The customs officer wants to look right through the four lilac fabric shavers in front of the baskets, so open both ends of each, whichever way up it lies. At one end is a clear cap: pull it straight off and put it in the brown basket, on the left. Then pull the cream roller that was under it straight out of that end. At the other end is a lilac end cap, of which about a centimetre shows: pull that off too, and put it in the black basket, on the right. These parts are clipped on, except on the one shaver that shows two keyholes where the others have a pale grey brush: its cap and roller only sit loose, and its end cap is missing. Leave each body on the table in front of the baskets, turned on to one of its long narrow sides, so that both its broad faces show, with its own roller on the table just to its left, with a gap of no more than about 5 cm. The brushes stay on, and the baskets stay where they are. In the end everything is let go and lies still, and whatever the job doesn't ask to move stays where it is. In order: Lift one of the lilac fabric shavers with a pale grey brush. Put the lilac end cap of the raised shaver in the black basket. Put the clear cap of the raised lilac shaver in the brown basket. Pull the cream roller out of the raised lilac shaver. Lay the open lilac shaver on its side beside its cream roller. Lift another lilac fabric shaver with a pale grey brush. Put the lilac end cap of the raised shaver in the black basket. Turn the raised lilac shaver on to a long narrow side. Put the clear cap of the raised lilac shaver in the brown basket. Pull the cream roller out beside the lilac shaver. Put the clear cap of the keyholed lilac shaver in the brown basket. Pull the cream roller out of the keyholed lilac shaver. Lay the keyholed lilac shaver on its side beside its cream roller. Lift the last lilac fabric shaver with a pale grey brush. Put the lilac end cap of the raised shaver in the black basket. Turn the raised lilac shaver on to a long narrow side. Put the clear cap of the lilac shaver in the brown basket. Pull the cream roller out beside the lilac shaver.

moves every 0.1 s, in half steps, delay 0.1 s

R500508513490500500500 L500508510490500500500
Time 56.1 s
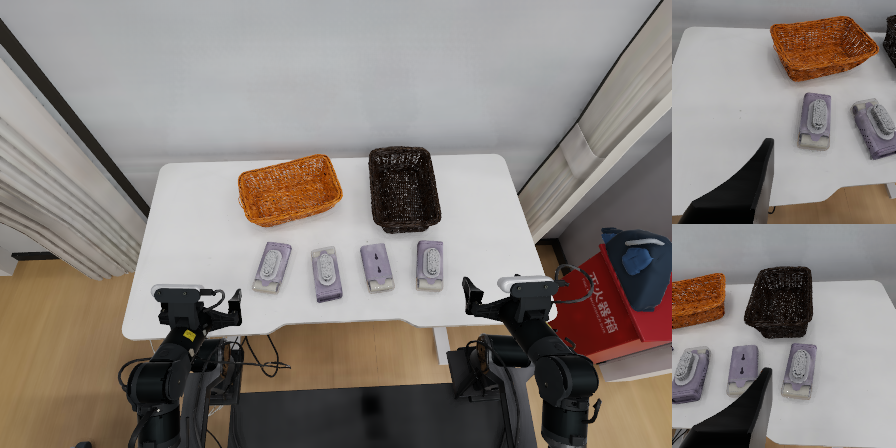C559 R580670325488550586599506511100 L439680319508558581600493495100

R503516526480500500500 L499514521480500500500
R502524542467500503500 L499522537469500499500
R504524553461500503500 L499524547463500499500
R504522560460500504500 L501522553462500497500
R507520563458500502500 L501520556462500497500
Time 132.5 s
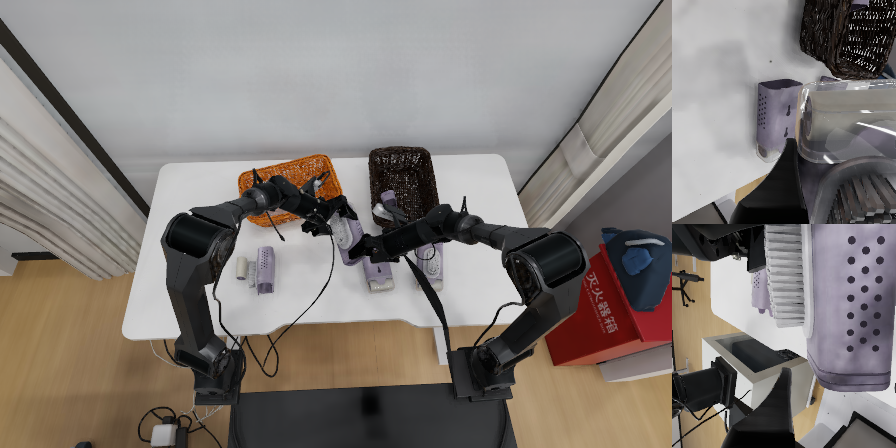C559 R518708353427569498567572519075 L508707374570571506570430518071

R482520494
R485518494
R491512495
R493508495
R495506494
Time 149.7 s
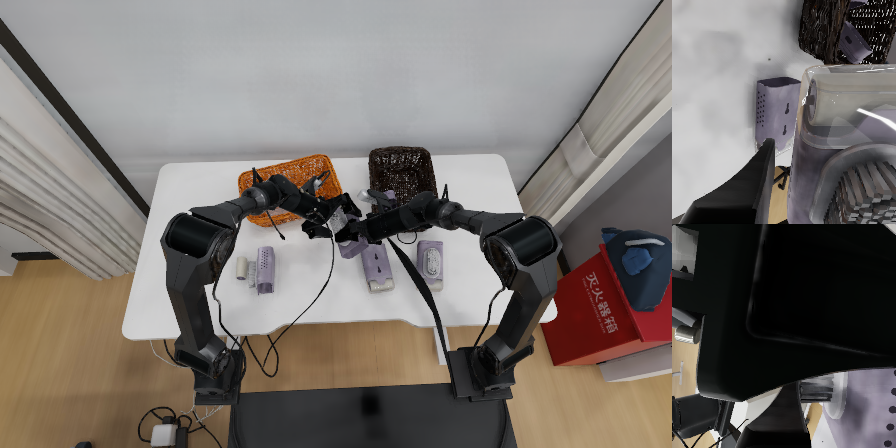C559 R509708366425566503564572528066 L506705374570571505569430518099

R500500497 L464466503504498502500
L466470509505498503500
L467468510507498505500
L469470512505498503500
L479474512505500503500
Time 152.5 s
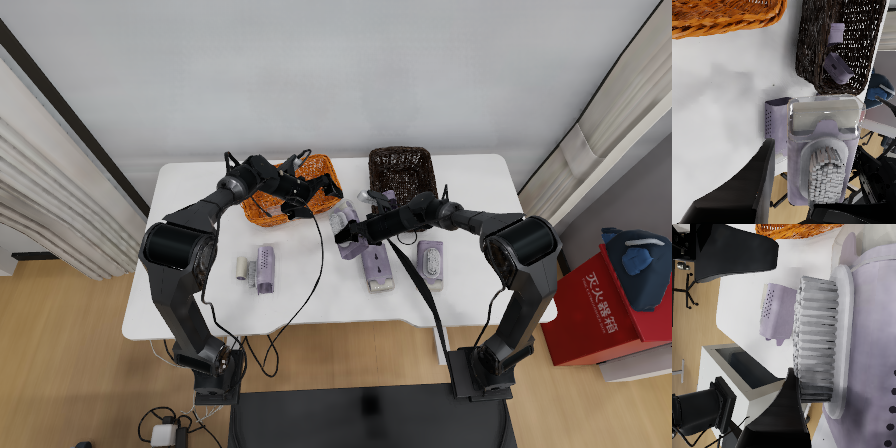C559 R509708365425566502564572528066 L496695382566573515572432513099

L548562516
L551560506
L549554504
L534534504
L522518503
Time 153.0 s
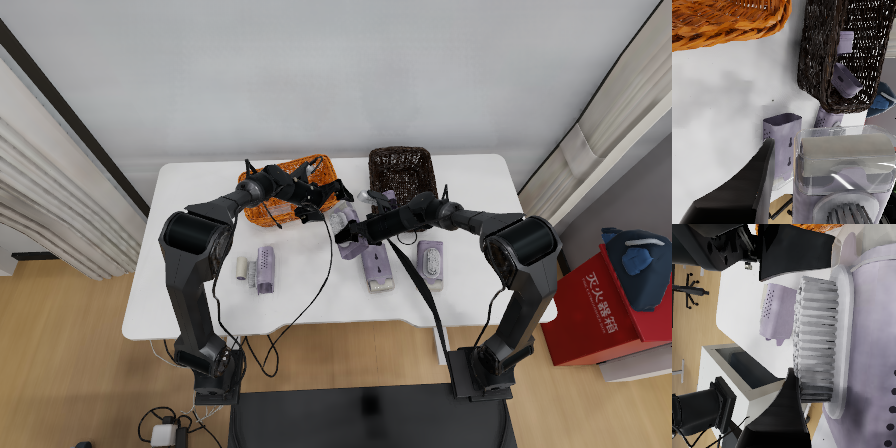C559 R509708365425566502564572528066 L504706385567573517571431513099

L513508500499500496460
L509506498499500496460
L508506497498500497460
L506508495496500498460
L506506495496500498460
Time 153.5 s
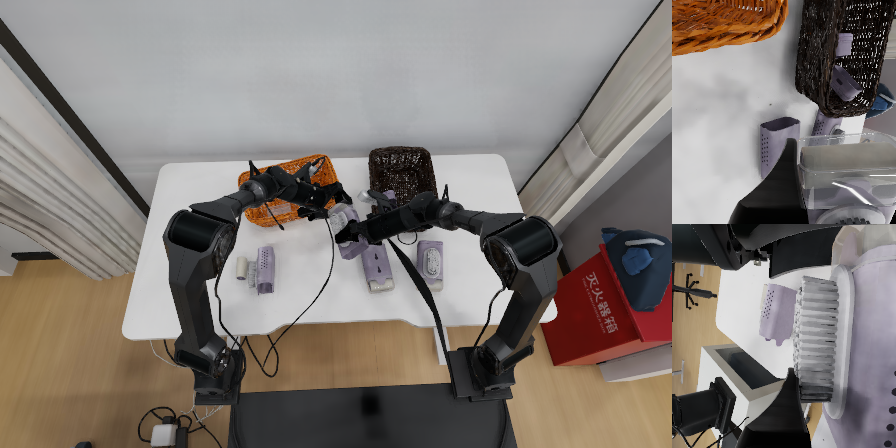C559 R509708365425566502564572528066 L505706386567572518571430512072

L506506495496500498460
L500502513
L494500528
R498498497 L491498527
R494498492 L485496532
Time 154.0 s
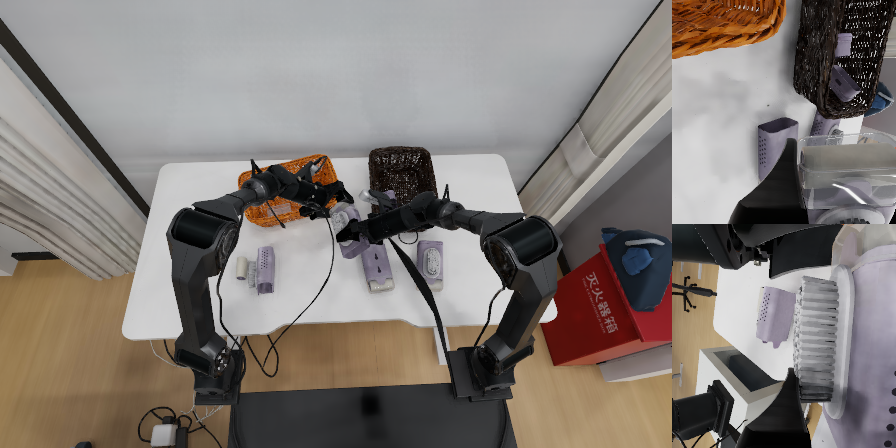C559 R510709366425566504565571527066 L506707387569571516570430513072

R493498491 L481494538
R493498491 L479492545
R494498489 L478492543504494502490
R496498488498494501490 L475492545507492502490
R496498488498494501490 L473492549508490504490
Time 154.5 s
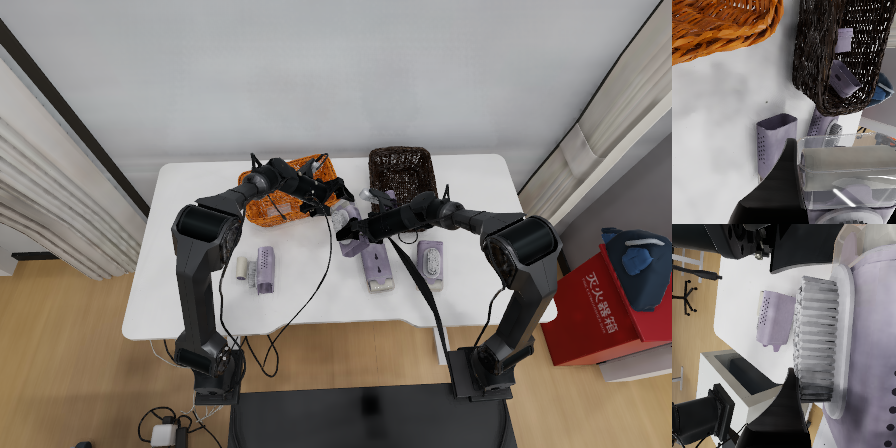C559 R510709367425566505565571526066 L506707389570571510570429512072

R496498488498494501490 L472490555508488504490
R496500488 L470490559511488504490
R496500488 L470490562511486504490
R496500488 L471492556511488504490
R504502505 L479496535507492502490
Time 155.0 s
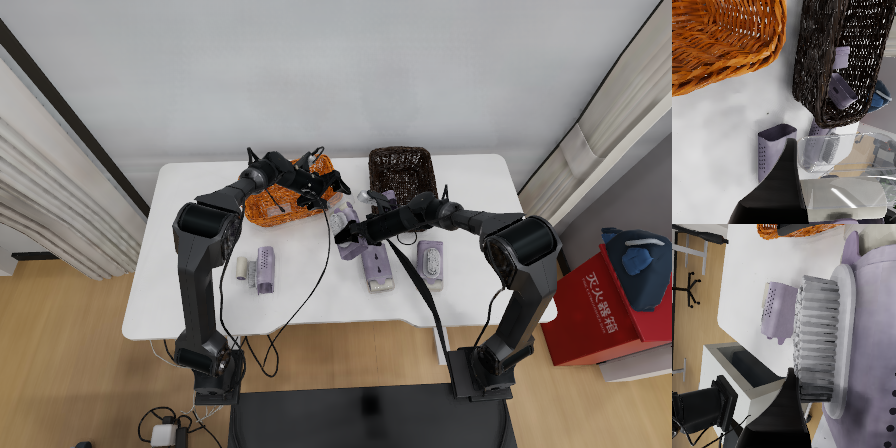C559 R507707362423564497560574530066 L503706396569571515570430514072

R515506529502512496490 L488496514
R519508534503516495490 L489496509
R516508530503514495490 L491496507
R510506523502512496490 L491496507
R507502512499506498490 L491496507
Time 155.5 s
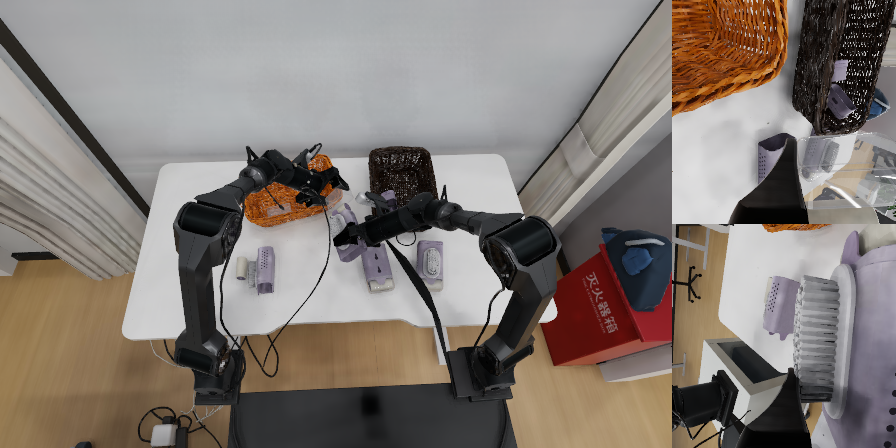C559 R508708364424565500563572529066 L503706397569571515569429514072

R504500505 L492498506
L495498504
hold
hold
hold
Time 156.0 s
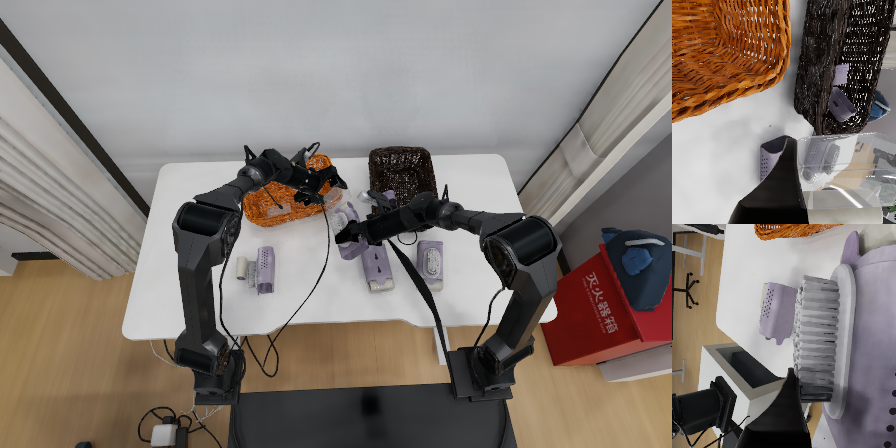C559 R509708365425566502564572527066 L502706398568571516570430514072

hold
hold
hold
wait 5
L489504519503496510490
L474508538506494518490
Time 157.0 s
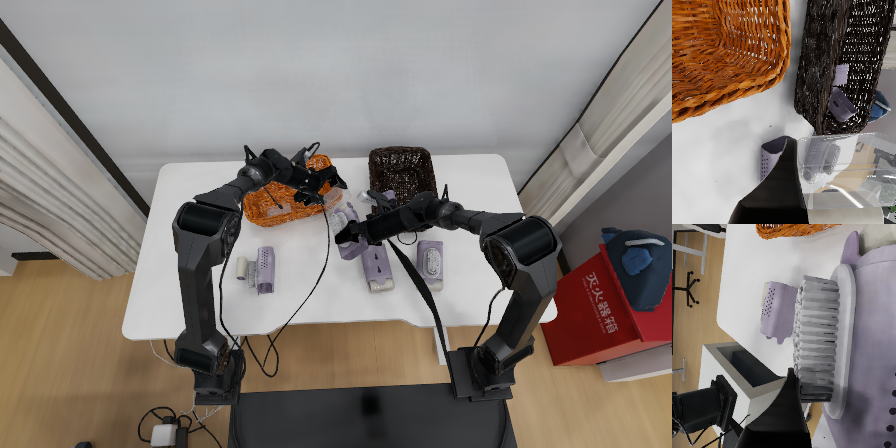C559 R509708365425566501563572528066 L501706398567572517571431513071

L462516558508488527490
L455526566506486531490
L456528557504486528490
L455528559505484529490
L451530564505484532490
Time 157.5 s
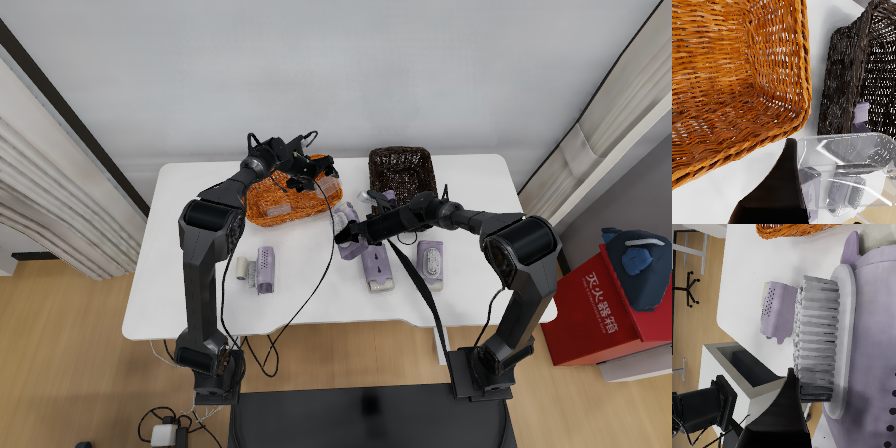C559 R509708365425566501563572528066 L494707410553581526581443513071

L456526560505484529490
L456528560505484529490
L455530559504486530490
L460530549502488529490
L460544547501488527490
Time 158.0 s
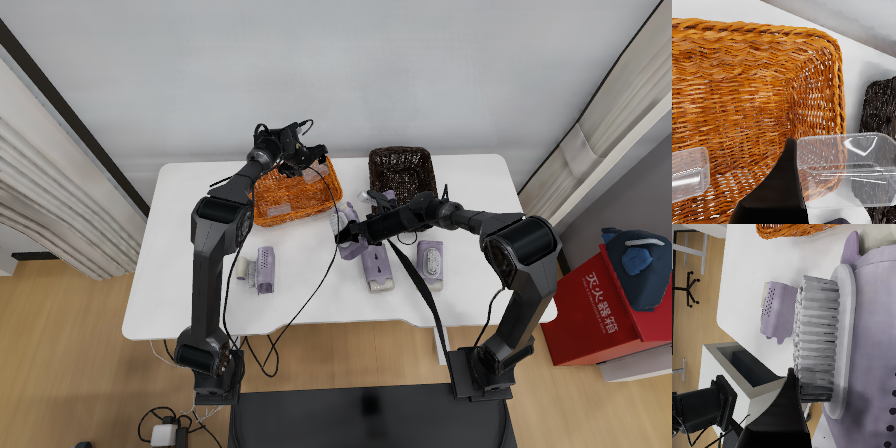C559 R509708365425566501563572528066 L485710424532587537590460517071

L462556545500488528490
L470550534499490521490
L479564519495492517490
L486576511494494512490
L491590505492494509490
